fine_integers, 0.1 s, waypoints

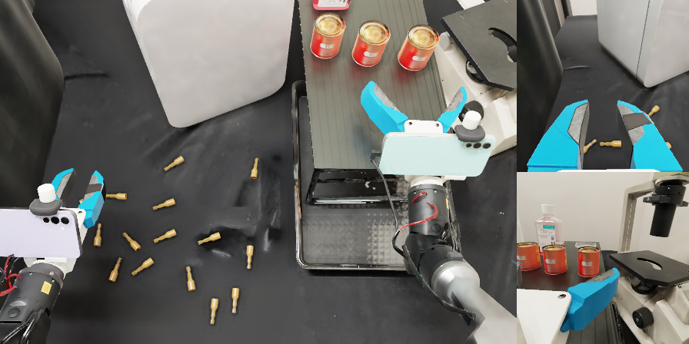R 499 -297 223, 99 -10 -2, -10 -99 -2, 141. L 351 267 152, 90 -2 -43, -4 -100 -4, 33. Camera 47 -20 886, 40 -1 -92, 1 -100 2
49928,-29673,22272,21963,-1348,21591,14120,35101,26673,15244,-26436,904,-16685,3275

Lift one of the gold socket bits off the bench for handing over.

49928,-29673,22274,21963,-1348,21592,14120,29473,27305,11552,-27103,558,-15702,3181
